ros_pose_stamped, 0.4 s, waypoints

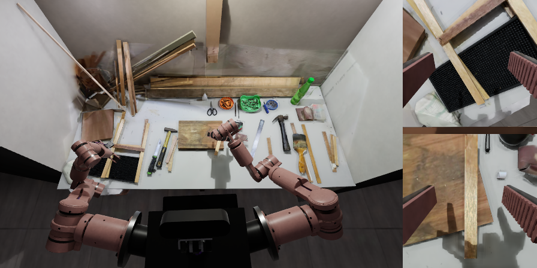R 485 -136 75, 39 -12 -91, -29 -96 0, 73. L 386 456 145, 28 4 -96, -64 -73 -22, 81. Camera -25 -18 1175, 44 -1 -90, -4 -100 -1
right_pose: {position: {x: 0.4847, y: -0.1360, z: 0.0753}, orientation: {x: 0.967, y: -0.146, z: 0.205, w: 0.032}}
right_gripper: {position: 0.0730}
left_pose: {position: {x: 0.3862, y: 0.4561, z: 0.1446}, orientation: {x: -0.923, y: 0.358, z: -0.127, w: 0.069}}
left_gripper: {position: 0.0814}

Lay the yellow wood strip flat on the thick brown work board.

right_pose: {position: {x: 0.4872, y: -0.1391, z: 0.0588}, orientation: {x: 0.967, y: -0.148, z: 0.206, w: 0.032}}
right_gripper: {position: 0.0316}
left_pose: {position: {x: 0.3867, y: 0.4537, z: 0.1448}, orientation: {x: -0.923, y: 0.357, z: -0.128, w: 0.068}}
